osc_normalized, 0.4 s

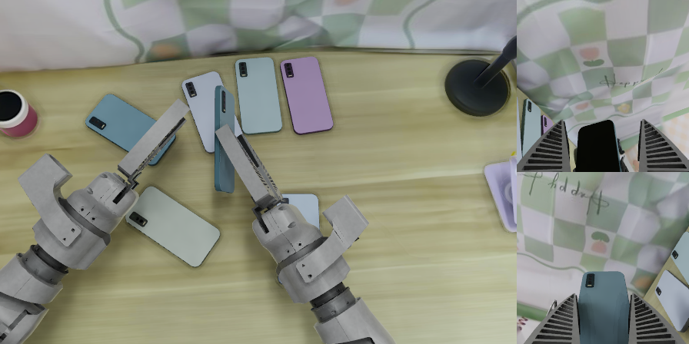R 509 25 145, 87 50 6, 21 -26 -94, 68. L 536 104 169, 75 -65 11, -28 -16 95, 94. Camera 255 13 773, 31 -3 -95, -2 -100 3

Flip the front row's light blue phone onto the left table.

[0.045, -0.004, 0.063, 0.271, 0.016, -0.016, 0.14, 0.091, -0.143, -0.009, -0.210, 0.100, -0.056, -0.60]
